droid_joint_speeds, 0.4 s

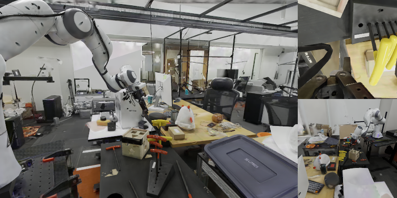R joints 29 49 -8 -87 -29 146 80, 722 245 268, 35 -24 -91, 56 83 0, 50. Camera 168 -567 562, 56 80 -20, 82 -58 0

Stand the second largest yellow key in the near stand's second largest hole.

[0.00, 0.14, 0.00, 0.19, 0.04, -0.08, 0.02, 0.42]
